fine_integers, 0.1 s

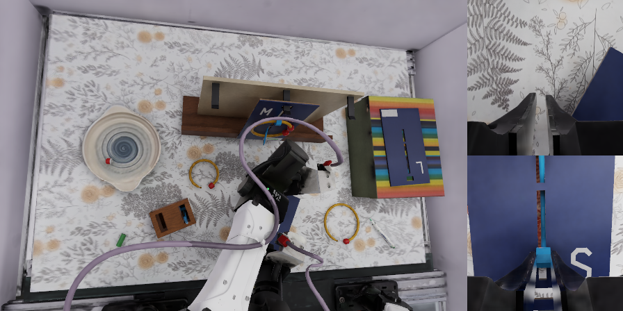R 161 31 81, 58 -27 -77, -39 -92 3, 12. L 334 -37 65, 7 -70 -71, -99 -11 1, 9. Camera 315 218 702, 12 -19 -97, -1 -98 19
16095,3139,8068,27573,-5371,9844,1189,33362,-3654,6519,18717,-16714,7577,944

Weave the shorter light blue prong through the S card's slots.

17578,3426,8436,26768,-5565,11759,0,33370,-3649,6516,18723,-16693,7602,971
